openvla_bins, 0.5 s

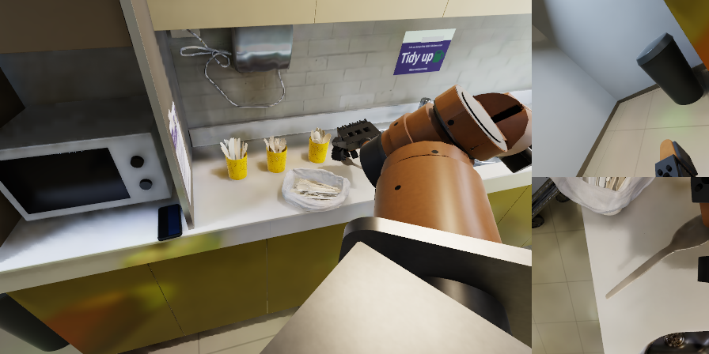R 330 -85 1060, 6 75 66, -54 58 -61, 6, tips -95 -85 137, -82 -93 137, -51 -99 132, -37 -90 43, -19 -109 35. L -726 765 542, -82 9 56, 46 -48 75, 151, tips -95 46 167, -183 208 116, -160 232 111, -37 91 43, -19 109 34. Base. Head -45 38. Camera 686, -1 -79 -61

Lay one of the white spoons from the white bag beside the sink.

215 99 137 121 165 177 9 128 128 128 128 128 128 128 128 128 128 128 128 128 128 128 128 128 128 128 128 128 255 128 128 128 128 128 128 128 128 128 128 128 128 128 128 128 128 128 128 128 128
